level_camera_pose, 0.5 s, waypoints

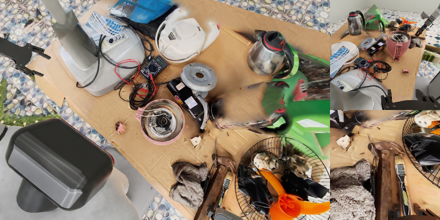R 207 941 -153, 18 90 40, 91 0 -42, 39. L -403 675 326, 68 71 -18, -25 0 -97, 59. Camera 960, 0 97 25, 100 0 0
R552735212518590540591500458039 L399669331568571482475500403059

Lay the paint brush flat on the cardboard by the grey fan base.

R552735213519589541591500459038
